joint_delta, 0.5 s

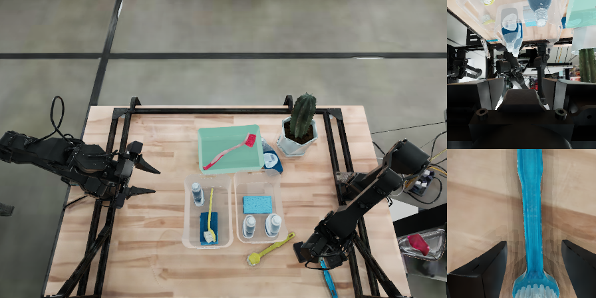R joints 46 89 40 -31 -18 -58, -219 -312 24, -32 -10 -94, -26 96 -1, 41. L joints -16 40 50 -40 -8 -2, -49 212 294, -12 -87 -47, 99 -15 3, 49. Camera -297 13 1043, 42 0 -91, 0 -100 0

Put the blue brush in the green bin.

R504512490522500502459 L500500500500500500501
